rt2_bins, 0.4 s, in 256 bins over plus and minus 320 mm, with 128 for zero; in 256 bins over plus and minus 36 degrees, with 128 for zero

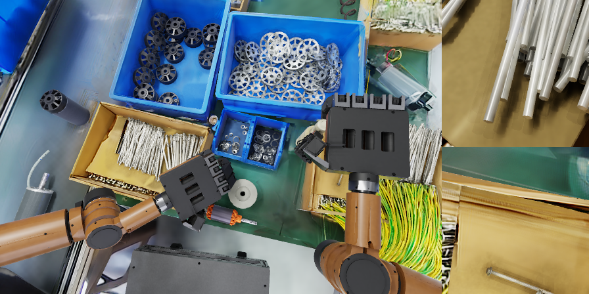R 604 -310 225, 13 11 -99, -78 62 -4, 14, tips -95 -82 141, -97 -114 144, -54 -103 134, -37 -90 43, -19 -109 35. L 466 -28 39, 16 20 -97, 93 -37 7, 81, tips -93 68 154, -124 151 153, -101 171 151, -37 90 40, -18 109 35. Camera 414 -128 766, 22 9 -97, 11 -99 -7

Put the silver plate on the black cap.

0 128 128 128 128 128 128 233 128 128 128 128 128 128 128 128 128 128 128 128 128 128 128 128 128 125 128 128 128 120 128 128 128 128 128 128 128 128 128 128 128 128 128 128 128
